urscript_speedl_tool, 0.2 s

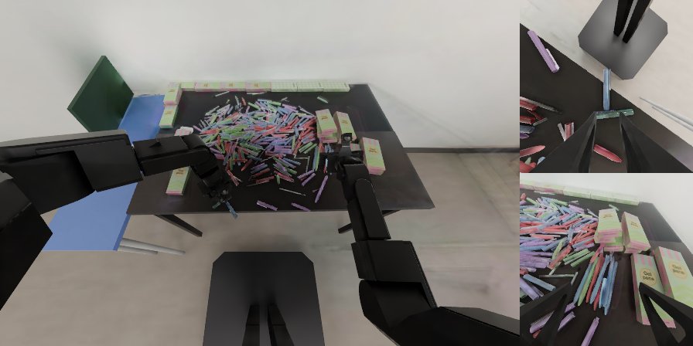R 296 523 382, 10 56 82, 99 -14 -3, 99. L -131 567 223, 21 94 -28, -80 0 -60, 33. Base. Camera 626, 0 87 50, 100 0 0

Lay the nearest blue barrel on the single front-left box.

speedl(in_tool([0.000, 0.000, 0.000, 0.00, 0.00, 0.00]), a=5) # right
rq_move(2) # right
speedl(in_tool([0.005, 0.008, 0.014, -0.02, 0.01, 0.00]), a=5) # left
rq_move(169) # left
set_base([0.000, 0.000, 0.00])
